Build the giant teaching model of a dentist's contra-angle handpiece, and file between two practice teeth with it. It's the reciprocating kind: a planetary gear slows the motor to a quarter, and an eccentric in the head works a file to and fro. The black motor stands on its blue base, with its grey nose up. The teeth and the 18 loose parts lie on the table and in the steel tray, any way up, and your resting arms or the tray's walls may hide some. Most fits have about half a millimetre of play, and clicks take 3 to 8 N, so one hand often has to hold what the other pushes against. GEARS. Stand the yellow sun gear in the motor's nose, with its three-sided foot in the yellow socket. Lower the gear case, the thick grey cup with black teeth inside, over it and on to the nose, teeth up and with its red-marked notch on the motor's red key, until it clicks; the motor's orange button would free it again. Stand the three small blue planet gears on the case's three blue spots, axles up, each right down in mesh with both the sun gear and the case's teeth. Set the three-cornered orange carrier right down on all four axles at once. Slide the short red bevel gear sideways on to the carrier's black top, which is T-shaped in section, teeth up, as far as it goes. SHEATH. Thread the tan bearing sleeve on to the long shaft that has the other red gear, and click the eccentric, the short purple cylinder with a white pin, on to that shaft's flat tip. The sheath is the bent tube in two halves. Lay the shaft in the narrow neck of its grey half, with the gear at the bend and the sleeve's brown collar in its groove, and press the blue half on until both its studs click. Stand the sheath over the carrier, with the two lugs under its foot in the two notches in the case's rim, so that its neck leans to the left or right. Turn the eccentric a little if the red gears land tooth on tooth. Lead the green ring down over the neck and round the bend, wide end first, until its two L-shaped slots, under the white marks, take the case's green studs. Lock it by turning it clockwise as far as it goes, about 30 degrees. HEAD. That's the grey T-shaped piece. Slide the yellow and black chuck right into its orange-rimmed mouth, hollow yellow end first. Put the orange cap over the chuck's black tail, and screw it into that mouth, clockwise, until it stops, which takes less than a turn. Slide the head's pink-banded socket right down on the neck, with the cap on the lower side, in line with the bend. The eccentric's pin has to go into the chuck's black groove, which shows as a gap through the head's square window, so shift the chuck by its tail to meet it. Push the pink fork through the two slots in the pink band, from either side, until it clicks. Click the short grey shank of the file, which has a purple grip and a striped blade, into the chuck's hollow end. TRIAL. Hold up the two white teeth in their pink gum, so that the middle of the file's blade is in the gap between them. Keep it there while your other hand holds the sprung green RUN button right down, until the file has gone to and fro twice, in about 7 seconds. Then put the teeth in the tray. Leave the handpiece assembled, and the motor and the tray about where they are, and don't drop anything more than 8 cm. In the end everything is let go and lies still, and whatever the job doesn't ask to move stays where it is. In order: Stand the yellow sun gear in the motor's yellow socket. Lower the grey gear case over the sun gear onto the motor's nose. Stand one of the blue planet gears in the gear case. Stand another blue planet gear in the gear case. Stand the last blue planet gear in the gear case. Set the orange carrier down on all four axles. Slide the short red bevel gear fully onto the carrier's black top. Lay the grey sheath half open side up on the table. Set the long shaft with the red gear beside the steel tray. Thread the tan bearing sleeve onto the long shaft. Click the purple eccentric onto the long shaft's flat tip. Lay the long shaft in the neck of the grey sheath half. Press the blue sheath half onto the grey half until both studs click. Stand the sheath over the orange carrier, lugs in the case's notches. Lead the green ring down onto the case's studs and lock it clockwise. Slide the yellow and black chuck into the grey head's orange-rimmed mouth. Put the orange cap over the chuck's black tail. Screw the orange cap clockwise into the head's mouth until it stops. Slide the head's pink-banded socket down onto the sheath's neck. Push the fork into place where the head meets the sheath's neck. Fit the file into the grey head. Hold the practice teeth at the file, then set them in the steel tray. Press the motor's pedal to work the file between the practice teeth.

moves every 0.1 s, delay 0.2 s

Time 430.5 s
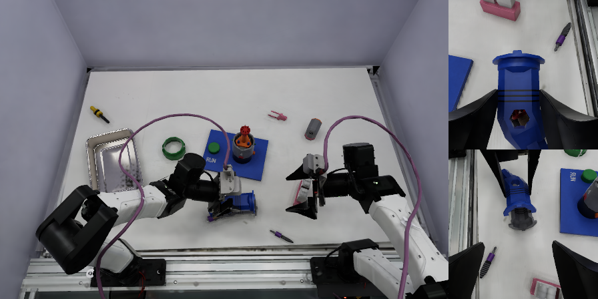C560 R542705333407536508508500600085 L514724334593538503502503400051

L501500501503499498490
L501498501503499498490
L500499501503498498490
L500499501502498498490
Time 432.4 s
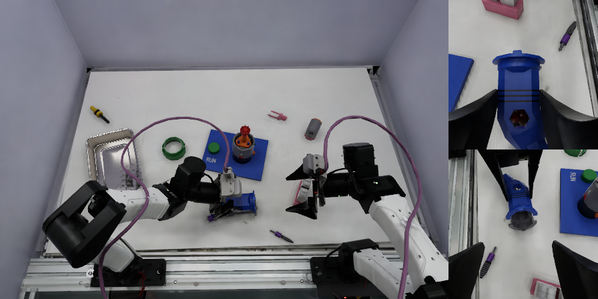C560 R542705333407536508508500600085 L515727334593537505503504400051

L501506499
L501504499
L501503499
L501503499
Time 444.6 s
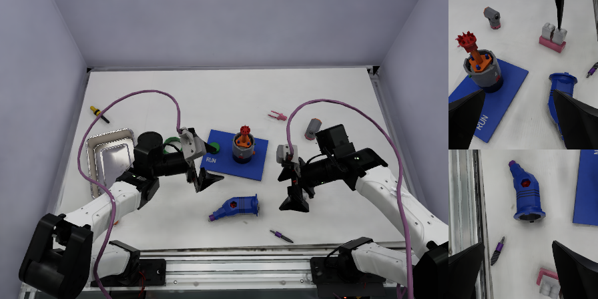C560 R538708334420560495506516599085 L498699353595514528528504404085

R499507498493500481500 L474480513499494493500
R498510498493500478500 L471474518500493493500
R499511497494500475500 L472469518502494492500
R502509496495500479500 L480473513502496494500
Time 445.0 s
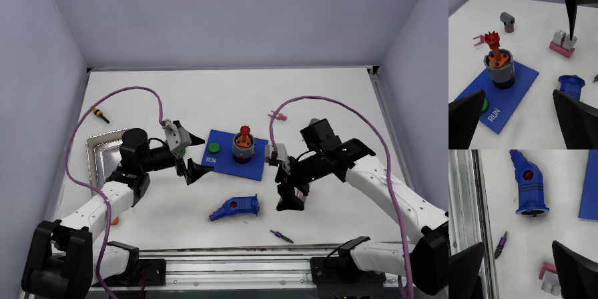C560 R536709333429570490506520598085 L490695358593509534535501406085

R502510497497500477500 L479475513502496495500
R503510498498500475500 L480477512501497495500
R499511498499498471500 L484482509500497496500
R498512498500498469500 L488490507499497497500
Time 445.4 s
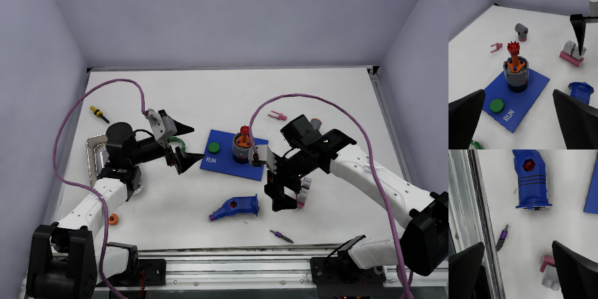C560 R534712333443581486508522597085 L484687363592503539539502408085

R501513499502498468500 L496498501498499498500
R502512500504498468500 L497501500497499499500
R501512500507498469500 L497502501497499499500
R501512501509497469500 L497502501497499499500
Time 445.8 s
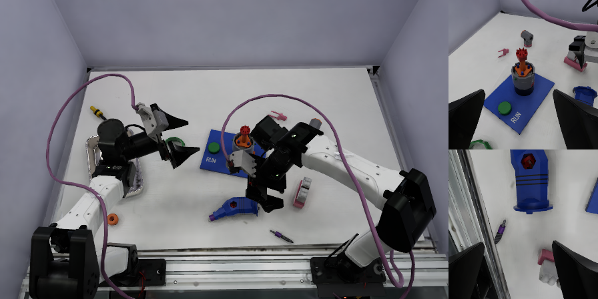C560 R529715333466593483507520598085 L481683365591500541541503409085

R500512501510497471500 L497502501
R500510503511497473500 L498502501
R500509504511497477500 L498502501
R501507504511498479500 L499502501
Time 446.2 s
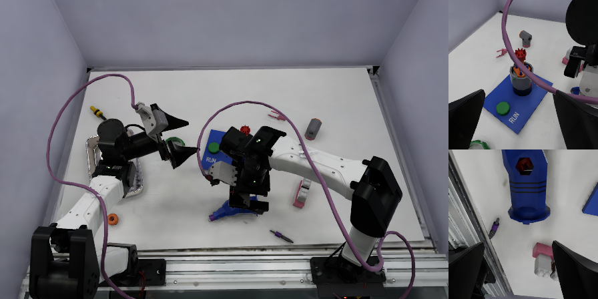C560 R524720333490599489505512599085 L481683364591500541541501409085

R500506504510498482500
R499506504509498485500
R502503503507498488500
R503502503506499490500
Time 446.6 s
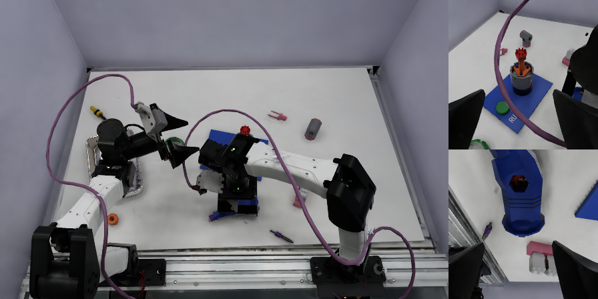C560 R520723334505600497502503600085 L481683365591500541541501409085

R503500502505499492500
R501501502504499492500
R501502501503498492500
R500502500503498492500
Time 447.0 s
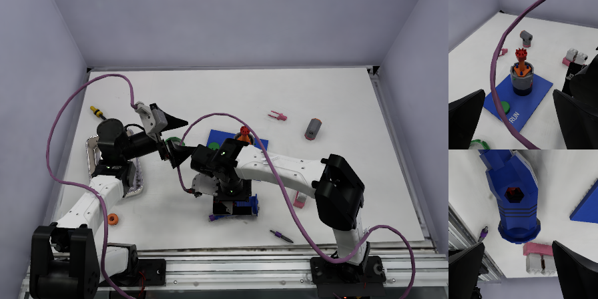C560 R518725335509600501501499600085 L481683365591499541541501409085

R501502500503498493500
R503500499503499493500
R505498499503499494500
R507497500503499494500
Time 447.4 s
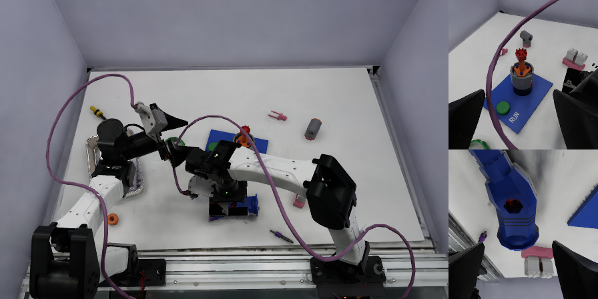C560 R516727335511599501500499600085 L481683365591499541541501409085

R508496500503499494500
R508496499503499495500
R507496499503499495500
R506497499502500495500
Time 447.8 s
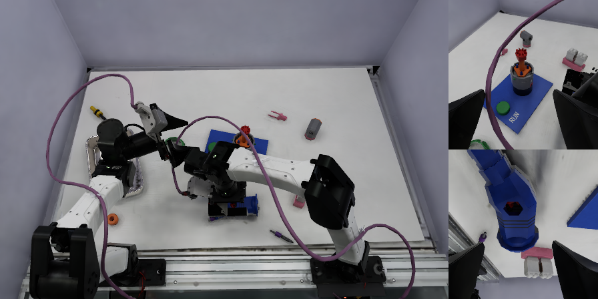C560 R516727336512599502500498600085 L481683365591499541541501409085

R505497499501500496500
R504498500
R503500500
hold
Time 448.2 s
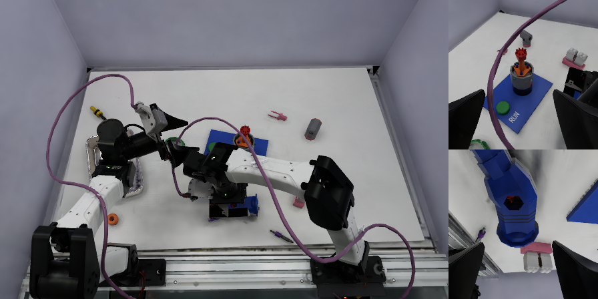C560 R517726335515599504499496600085 L481683365591500541541501409085

hold
hold
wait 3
R500512501500500501487
R500521502500500501487
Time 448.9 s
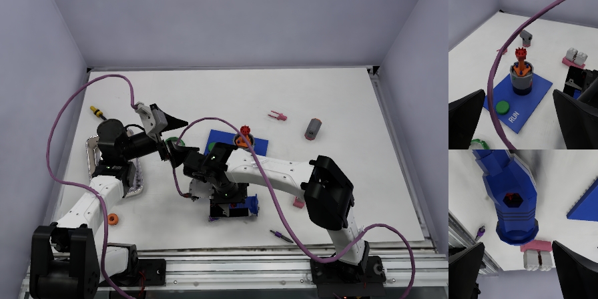C560 R518726335517599504499496600085 L481684365591500541541500409085

R500524502500501501491
R499524502
R497522503
R498519503
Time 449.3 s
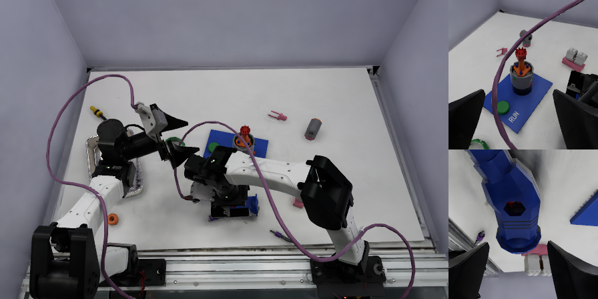C560 R518730335518598504499496600073 L481684365591500541541500409085

R499518503
R499516503
R499515503
R499512503
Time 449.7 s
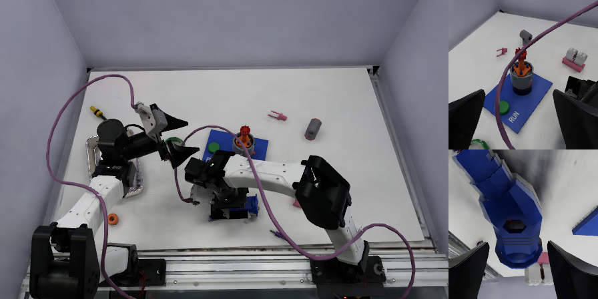C560 R518735335517598504499496600073 L481684365591500541541500409085

R500512503
R501512502
R502511502
R502509502
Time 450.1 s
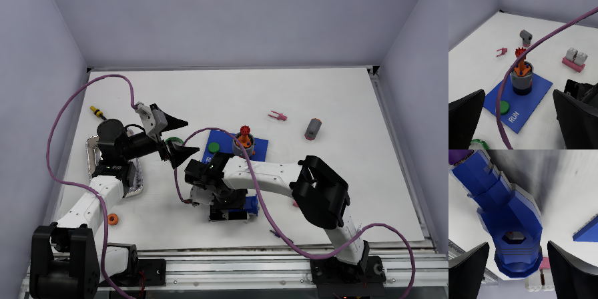C560 R517737335516599505499496600073 L481684365591500541541500409085

R501506502
R501505502
R502505502
R502504502
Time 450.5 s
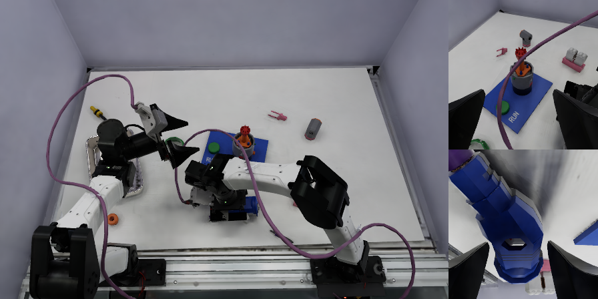C560 R517739335516599505499495600073 L481684365591500541541500409085

R501502501
hold
hold
hold
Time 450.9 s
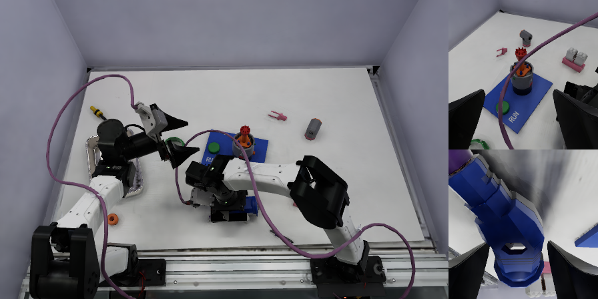C560 R518740335516599505499495600073 L481684365591500541541500409085

hold
hold
R500500500500499500460
R500500500500499500460
R501500500500499499460
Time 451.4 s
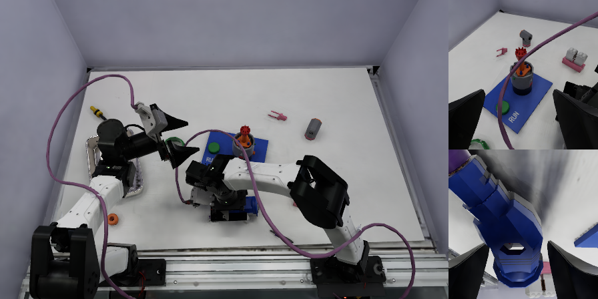C560 R517740335516599505499495600067 L481684365591500541541500409085

R500500500500500500460
R500500500500500500460
R500500499500500500460
hold
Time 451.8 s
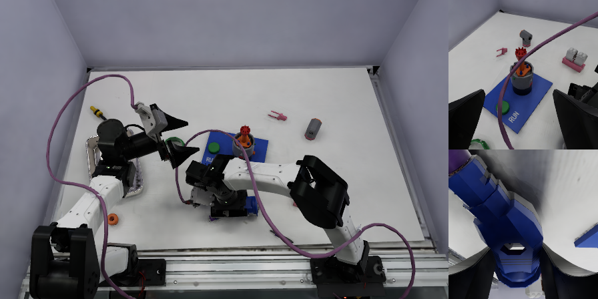C560 R518740335516599505499495600051 L481684365591500541541500409085

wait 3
R500493499 L492512496
R500486499 L484524493
R500480498500499500490 L478533491
R500473499503499503490 L478532489
R499467501506499506490 L479529487504503501500
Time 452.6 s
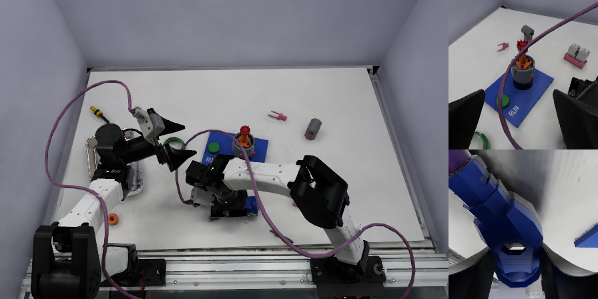C560 R518740335516599505499495600051 L477689364590501543543498410085

R496462503510499510490 L480526486505504501500
R495457504516499515490 L488514489506505501500
R494457506520499519490 L496504492506505501500
R491459507523500522490 L502495495507505501500
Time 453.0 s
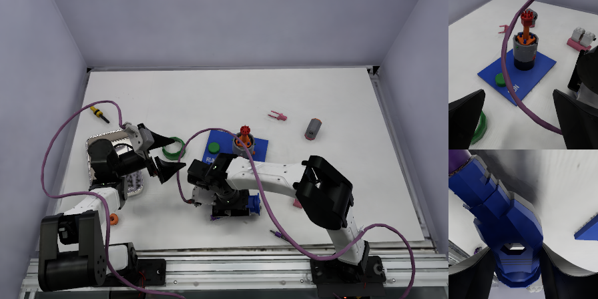C560 R519736335514599507499494600051 L469701361589502545545495411085

R488461511524502524490 L503494496506504501500
R485463514525504526490 L503496496504503501500
R483464516525505527490 L502497496502503500500
R482464517525506528490 L502498497
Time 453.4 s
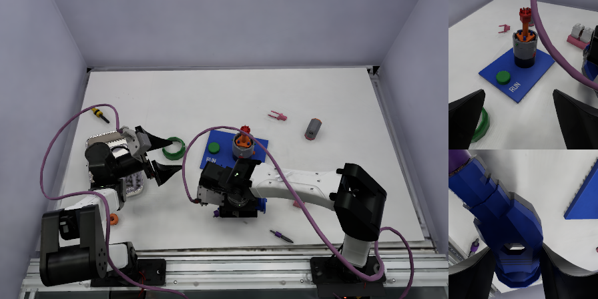C560 R521728335500598522500478598051 L468701360590500544544499410085

R480462518526507530490 L502499498
R479460520526508531490 L501500499
R479459521525509532490
R478457522525510532490
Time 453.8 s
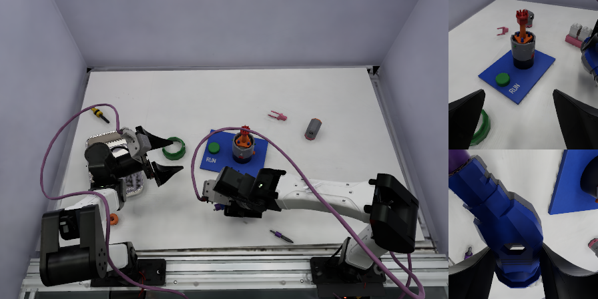C560 R522723337483591538509463592051 L468701360591500542542501409085

R478455522524511533490
R478454522524512534490
R479452523523513535490
R480449524523514536490
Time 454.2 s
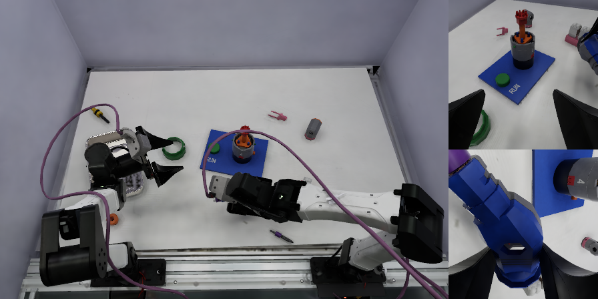C560 R521719340470579554523451584051 L469701360591500541541502409085

R480447524522515536490
R481445524522516537490
R482443524521517537490
R485442525521519538490
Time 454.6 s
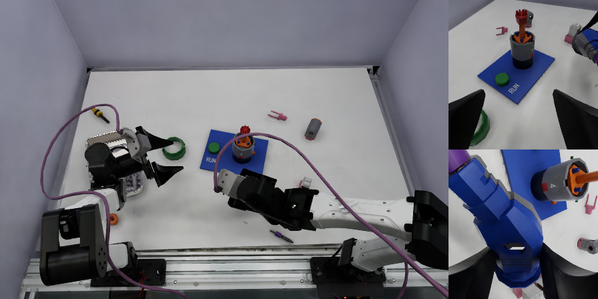C560 R520715344461563568541446573051 L469701360591500541541501409085

R487440526520520538490
R489439527519521538490
R490439527518522538490
R492440528518523537490
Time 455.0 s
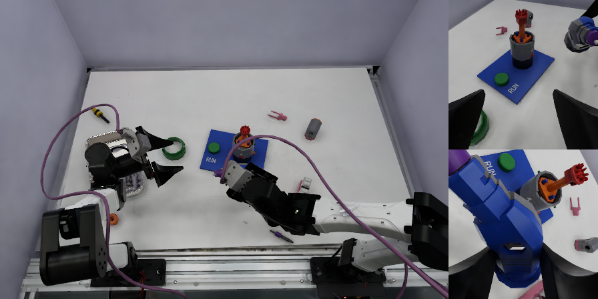C560 R519710350460545580560447559051 L469701360591500541541500409085

R495444529516524536490
R498447531515525534490
R499445532514525534490
R499440535515527535490
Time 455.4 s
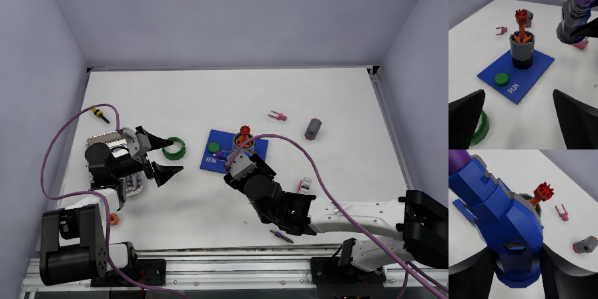C560 R517702355467527590579455542051 L469701360591500541541500409085

R498435537515527535490
R499435537515527534490
R501438537513526532490
R503444534512524529490
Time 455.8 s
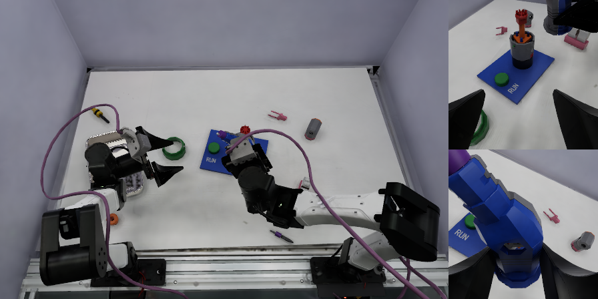C560 R517696364484515598592467521051 L469701360591500541541500409085

R504450531511522526490
R504457527510519523490
R503461525509516521490
R502465523509514519490
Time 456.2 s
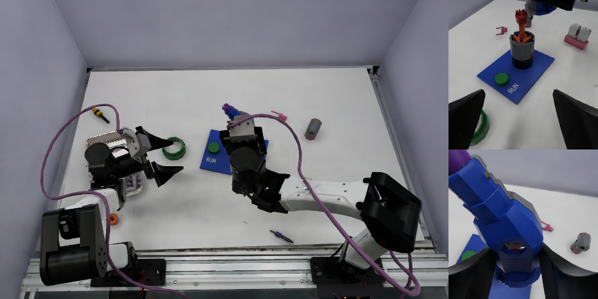C560 R517687375503507600598480499051 L469701360591500541541500409085

R502467521508512517490
R501476516508509515490
R500483511507506514490
R499486507507505513490
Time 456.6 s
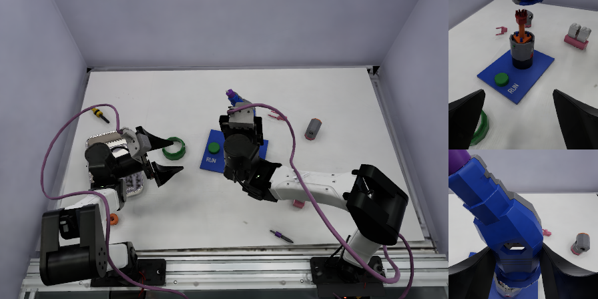C560 R517684381514505599598487486051 L469701360591500541541500409085

R499487504507503512490
R499487503507503512490
R500488502506502512490
R501491502506502510490
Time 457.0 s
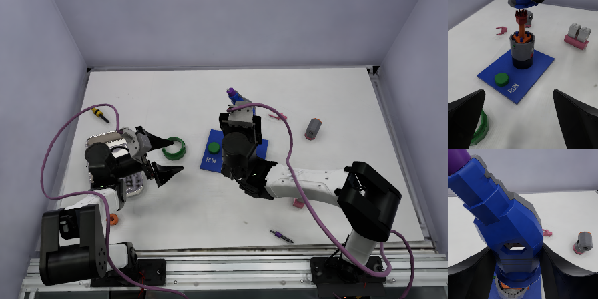C560 R517686383517504599598489484051 L469701360591500541541500409085

R501494502505502509490
R500492502505502509490
R500488502505502509490
R501485501505502509490
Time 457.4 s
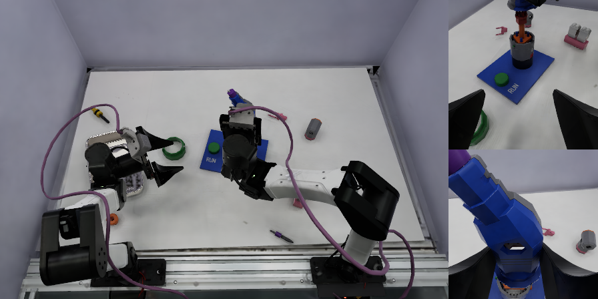C560 R517688383517503598598491483051 L469701360591500541541500409085

R501484501505502509490
R501485501505502509490
R501485501505502509490
R501486501504502508490
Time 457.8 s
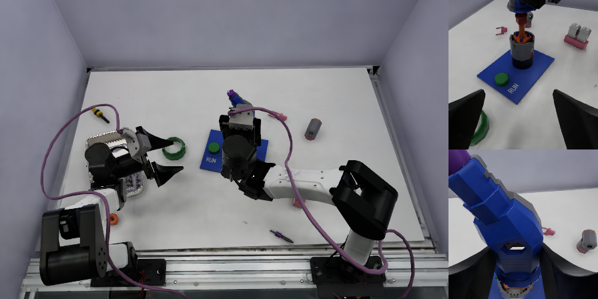C560 R517688383517503598598492483051 L469701360591500541541500409085

R501488501503501506490
R500490501502501505490
R500491501502500503490
R499492501502500503490
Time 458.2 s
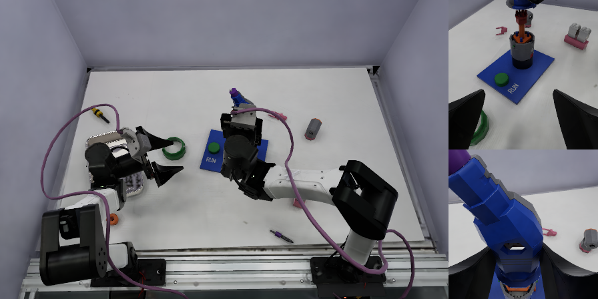C560 R517687383519502598598496481051 L469701360591500541541500409085

R499492500
R499494500
R499495500
R499495500
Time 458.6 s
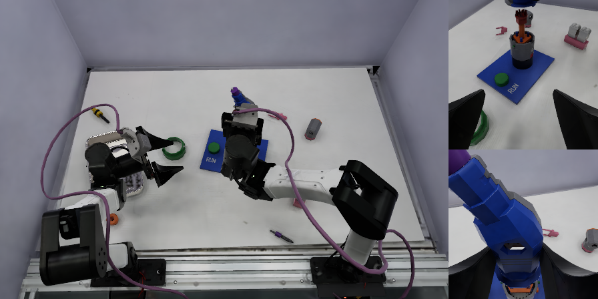C560 R517686383519501598598499481051 L469701360591500541541500409085

R500496500
R500497500
hold
hold
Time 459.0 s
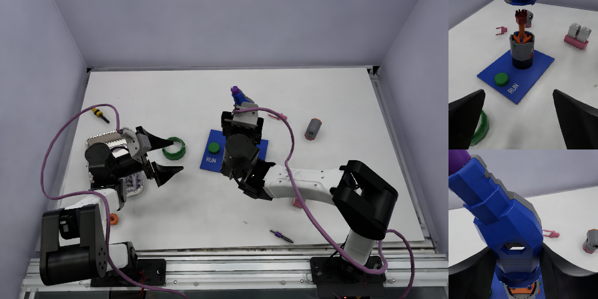C560 R517685384519501598598500481051 L469701360591500541541500409085

hold
hold
hold
hold
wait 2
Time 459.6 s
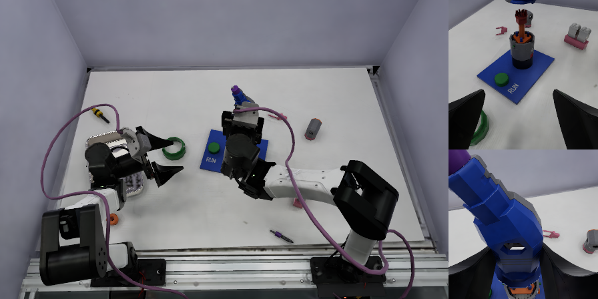C560 R517685384519500598598501481051 L469701360591500541541500409085

hold
R500502500499496499490
R499502500500492499490
R499503500500490499490
R498508499500488499490
R497514499499488499490
R495516499499488499490
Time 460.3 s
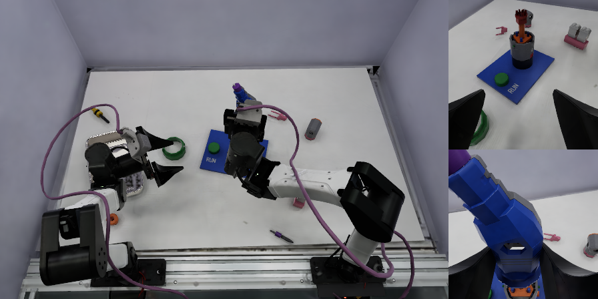C560 R518682384516499599599502484051 L469701360591500541541500409085

R495522499499491499490
R495527499499493500490
R495532499499495500490
R495533500499496501490
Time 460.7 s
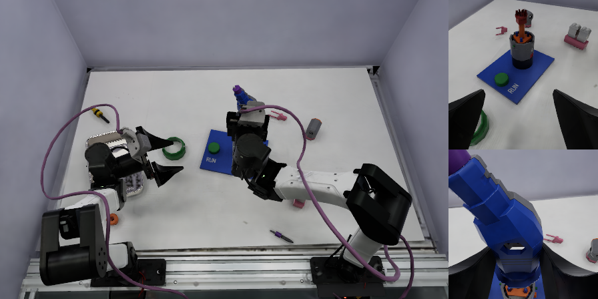C560 R518684384508500600600500492051 L469701359591500541541500409085

R495531501499497501490
R494532501499497501490
R494532501499497500490
R495530500
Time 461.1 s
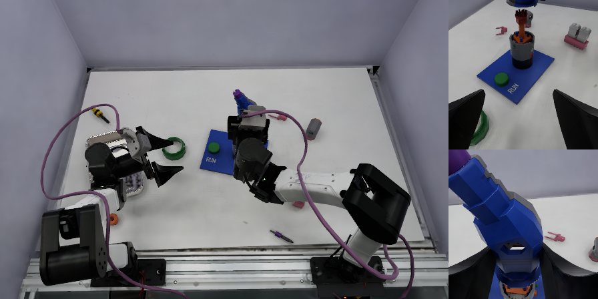C560 R518687384507499600600500493051 L469701359591500541541500409085

R495529500
R496527500
R496527500498498499490
R496527500498498499490
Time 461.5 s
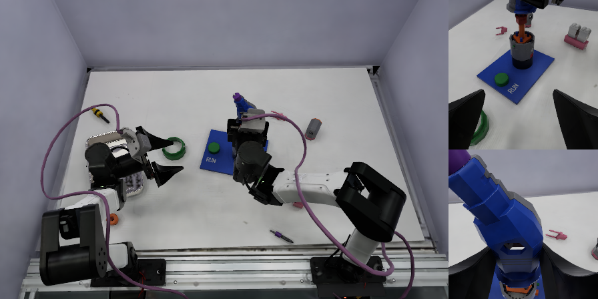C560 R518690384506499600600501494051 L469701359591500541541500409085

R496528500498498499490
R496528500498498499490
R497529499498498499490
R497528499498498499490
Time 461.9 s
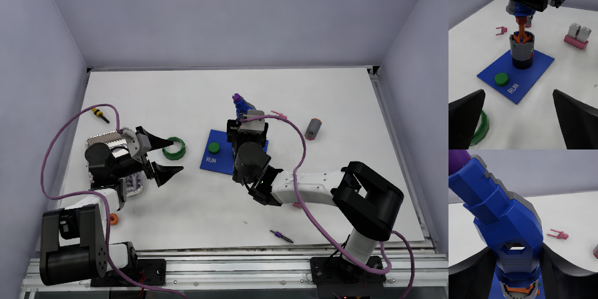C560 R518691384506499600600502494051 L469701359591500541541500409085

R497528499498498499490
R497526499498498499490
R497525499498498499490
R498524499498498498490
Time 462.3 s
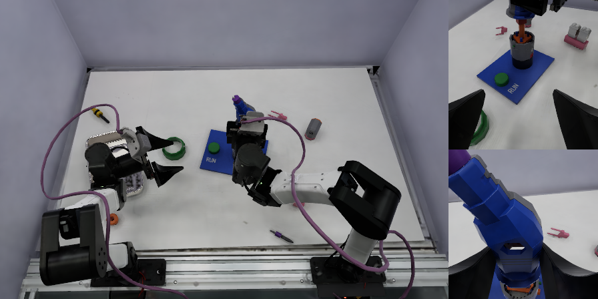C560 R518693384506499600600502494051 L469701359591500541541500409085

R498524499498498498490
R498524499497498498490
R498524499497498498490
R497521499497498498490
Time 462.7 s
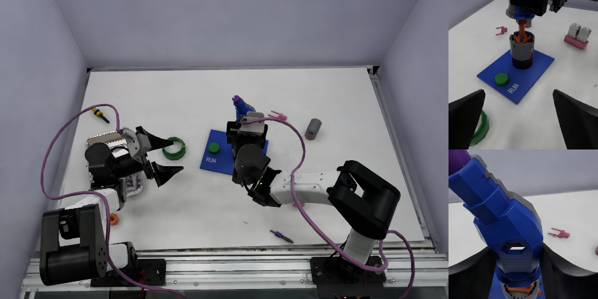C560 R518693384506498600600502494051 L469701359591500541541500409085

R498513500
R498504500
hold
hold
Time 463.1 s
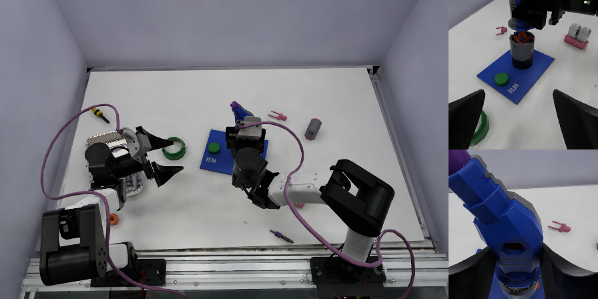C560 R517699384505501600600499495051 L469701359591500541541500409085

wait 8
R501503500
R501508500
R501508500
R501512500
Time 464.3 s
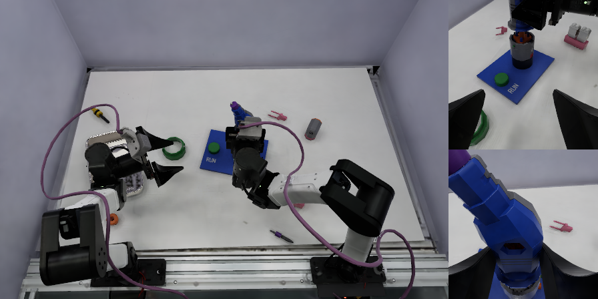C560 R517699384504501600600500496051 L469701359591500541541500409085

R500514500
R500516500
R500516500
R500515500
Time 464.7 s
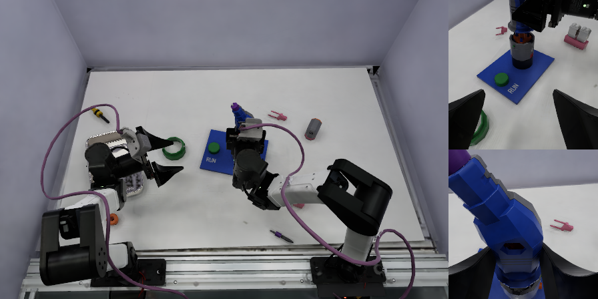C560 R517701384504500600600501496051 L469701359591500541541500409085

R500514500
R500512500
R500509500
R501507500
